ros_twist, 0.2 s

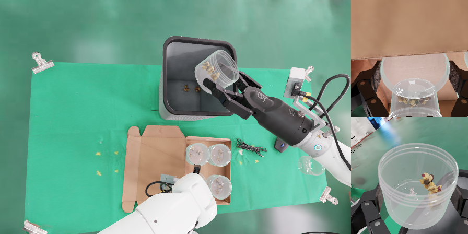R 637 3 397, 62 77 -12, 65 -60 -47, 80. L 343 -49 21, -7 -29 -95, 98 -22 0, 84. Camera 459 197 850, 16 -22 -96, -6 -98 21

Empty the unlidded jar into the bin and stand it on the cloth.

right_twist: {linear: {x: 0.062, y: 0.057, z: 0.013}, angular: {x: 0.19, y: 0.03, z: -0.10}}
right_gripper: {position: 0.062}
left_twist: {linear: {x: -0.002, y: 0.004, z: -0.008}, angular: {x: 0.01, y: 0.00, z: -0.02}}
left_gripper: {position: 0.075}
